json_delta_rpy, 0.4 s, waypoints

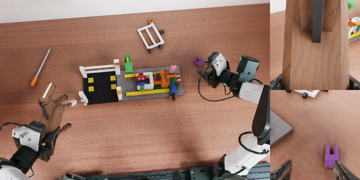R 424 -268 62, 67 52 -53, 66 -74 10, 49. L 189 307 218, 80 -39 -45, -44 -90 0, 52. Camera 49 61 910, 33 -4 -94, -8 -100 1

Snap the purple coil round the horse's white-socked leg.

{"right": {"position": {"x": 12.7, "y": -21.5, "z": -2.5}, "rotation": {"roll": 4.4, "pitch": 0.5, "yaw": -3.0}, "grip": 0.49}, "left": {"rotation": {"roll": -0.1, "pitch": 0.0, "yaw": 0.0}, "grip": 0.39}}
